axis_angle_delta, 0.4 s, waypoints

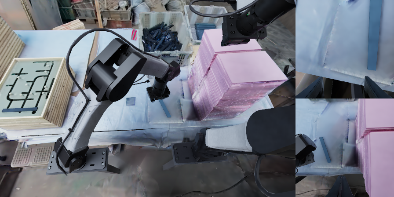R 275 -276 499, 44 0 -90, 0 -100 0, 0. L 286 -95 138, 4 2 -100, 26 -96 -1, 47. Camera -74 0 768, 50 -7 -86, -7 -100 4

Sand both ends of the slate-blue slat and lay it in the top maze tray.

right position: 0.0 0.0 0.0
left position: -0.2 -5.9 -4.3; rotation: 0.41 -0.24 0.88 1.4; gripper: 4.7
